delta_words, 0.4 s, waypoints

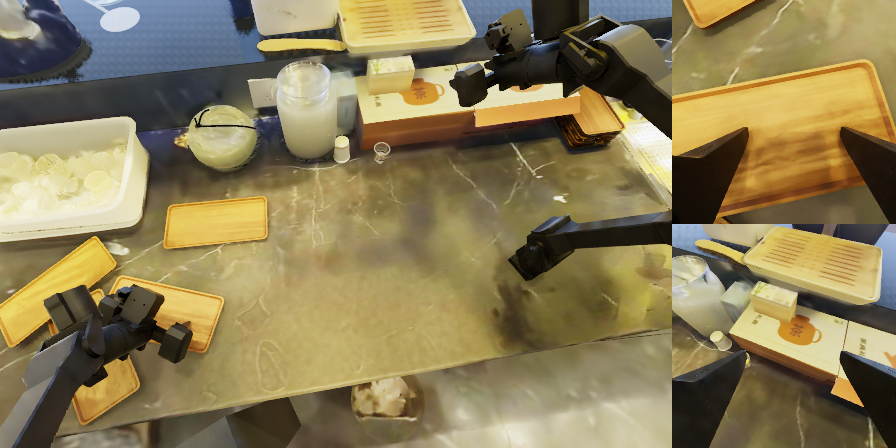R 267 449 534, -38 66 65, 86 -2 52, 86. L -355 700 112, 14 89 44, 92 5 -39, 86. Camera 732, 0 91 42, 100 0 0

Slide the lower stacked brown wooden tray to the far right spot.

R right 0 tipaway 0 L right 12 down 3 away 2 tipaway 1 ccw 2 tipright 1
